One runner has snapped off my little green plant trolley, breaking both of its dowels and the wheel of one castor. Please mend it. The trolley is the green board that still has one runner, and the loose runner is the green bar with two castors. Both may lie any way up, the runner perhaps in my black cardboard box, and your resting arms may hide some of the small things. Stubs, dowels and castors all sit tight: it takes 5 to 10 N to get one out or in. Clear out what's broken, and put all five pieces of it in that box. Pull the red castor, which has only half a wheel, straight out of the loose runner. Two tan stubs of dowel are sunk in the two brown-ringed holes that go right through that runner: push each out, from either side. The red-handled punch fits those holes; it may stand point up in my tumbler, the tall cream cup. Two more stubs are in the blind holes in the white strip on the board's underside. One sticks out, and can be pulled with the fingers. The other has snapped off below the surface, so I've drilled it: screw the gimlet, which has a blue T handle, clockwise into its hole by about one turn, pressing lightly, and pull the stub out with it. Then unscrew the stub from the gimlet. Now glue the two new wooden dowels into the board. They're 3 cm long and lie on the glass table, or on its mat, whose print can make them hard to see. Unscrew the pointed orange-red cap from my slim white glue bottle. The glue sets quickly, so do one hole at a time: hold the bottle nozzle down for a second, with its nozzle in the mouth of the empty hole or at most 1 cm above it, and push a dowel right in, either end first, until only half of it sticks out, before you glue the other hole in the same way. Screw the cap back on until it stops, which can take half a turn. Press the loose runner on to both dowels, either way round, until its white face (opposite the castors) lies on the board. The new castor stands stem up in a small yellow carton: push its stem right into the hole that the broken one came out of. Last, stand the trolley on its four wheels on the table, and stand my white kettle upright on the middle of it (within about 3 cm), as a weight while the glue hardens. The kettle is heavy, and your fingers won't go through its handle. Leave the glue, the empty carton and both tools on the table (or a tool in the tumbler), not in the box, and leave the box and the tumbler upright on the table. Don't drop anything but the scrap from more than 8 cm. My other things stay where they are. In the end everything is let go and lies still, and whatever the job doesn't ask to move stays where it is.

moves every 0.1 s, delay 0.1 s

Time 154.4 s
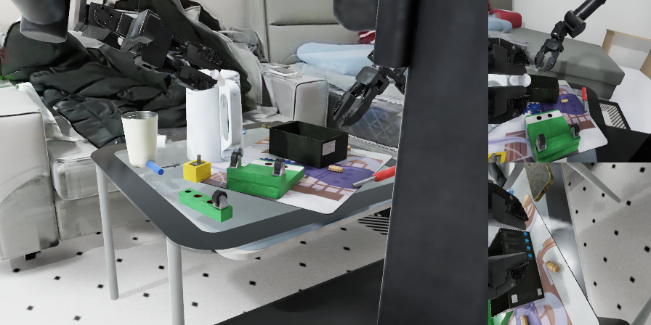C519 R567580563440579491525507403036e643464528 L487536492583544535474585455015e438479405

R519507491498504503500 L503501498482492498490
R517506492497503503500 L505502499482492498490
R515505494498502502500 L505503499482491499490
R514505496498502502500 L508505500482491499490
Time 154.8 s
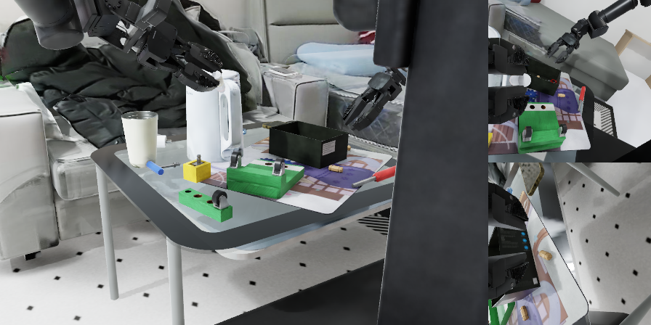C519 R573582559436576490521505402036e645465526 L488538492580550533483571432015e436475403

R512504495498503502500 L509507501483491498490
R513505494498502501500 L513511503483491498490
R511504493498502502500 L514514505483490499490
R513504495498502502500 L518518507483490499490
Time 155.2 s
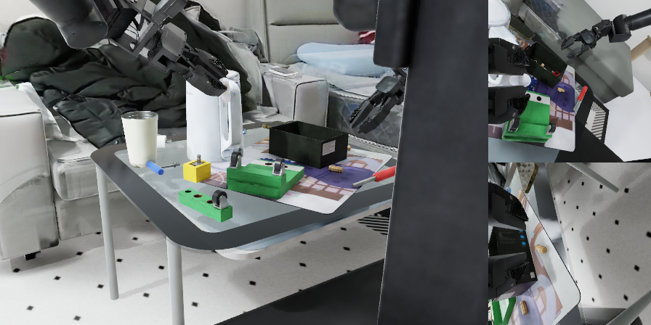C519 R577583557433574490518503402036e646466525 L492542494577556530496551414015e436474401

R513505494498502502500 L521521509483490499490
R511504494 L525524510486492498490
R510504494499501501500 L525525510488493499490
R508503497499501501500 L522523509489493499490
